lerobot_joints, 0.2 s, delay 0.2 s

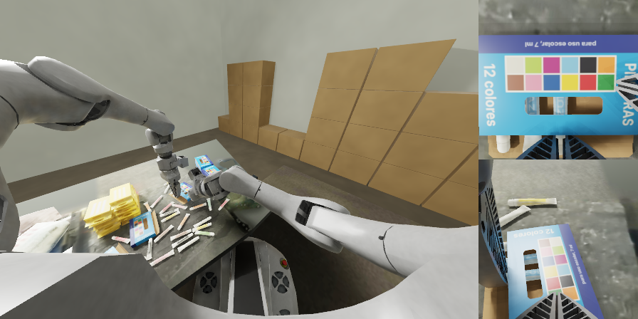R joints -45 -2 -61 -87 55 -50 -30, 303 283 33, 55 54 -63, 70 -71 0, 0. L joints -25 33 146 -66 -90 56 -32, 291 359 21, -3 2 -100, -56 -83 0, 4. Base. Camera -238 25 554, 86 0 -51, 0 -100 0
{"right_j1.pos": -45.3, "right_j2.pos": -1.8, "right_j3.pos": -61.0, "right_j4.pos": -87.0, "right_j5.pos": 54.8, "right_j6.pos": -50.0, "right_j7.pos": -30.2, "right_grip.pos": 0, "left_j1.pos": -25.1, "left_j2.pos": 33.0, "left_j3.pos": 146.0, "left_j4.pos": -65.9, "left_j5.pos": -90.0, "left_j6.pos": 55.5, "left_j7.pos": -32.1, "left_grip.pos": 3, "forward.pos": 0.0, "left.pos": 0.0, "turn_left.pos": 0.0}

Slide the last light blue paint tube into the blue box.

{"right_j1.pos": -45.2, "right_j2.pos": -1.7, "right_j3.pos": -61.0, "right_j4.pos": -86.7, "right_j5.pos": 55.0, "right_j6.pos": -50.4, "right_j7.pos": -30.2, "right_grip.pos": 0, "left_j1.pos": -25.1, "left_j2.pos": 33.0, "left_j3.pos": 145.9, "left_j4.pos": -66.0, "left_j5.pos": -90.0, "left_j6.pos": 55.5, "left_j7.pos": -32.1, "left_grip.pos": 19, "forward.pos": -0.1, "left.pos": 0.1, "turn_left.pos": 0.0}
